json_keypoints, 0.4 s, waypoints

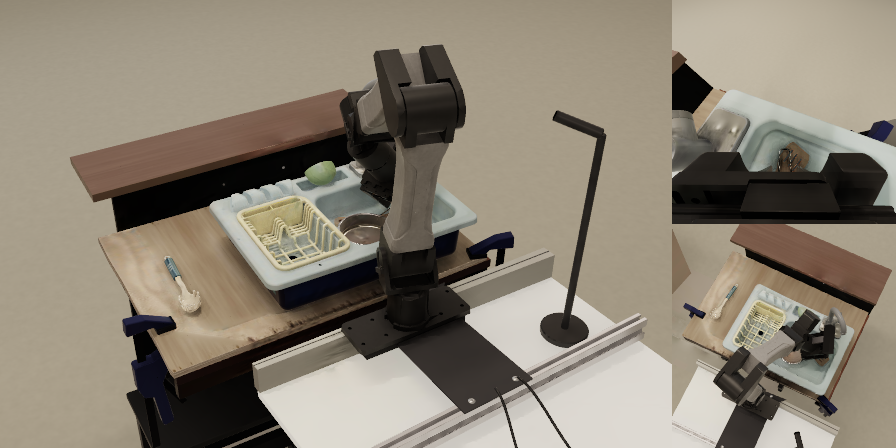R 249 -138 53, 23 -63 -75, -94 -35 1, 37. Camera -832 593 911, 72 -40 -57, -49 -87 0
{"arm": {"points": [222.2, -62.7, 142.7, 276.2, -128.1, 53.1, 222.3, -148.0, 53.5]}}

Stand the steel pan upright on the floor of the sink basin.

{"arm": {"points": [223.6, -63.1, 143.3, 279.4, -128.2, 54.6, 225.4, -148.4, 54.1]}}
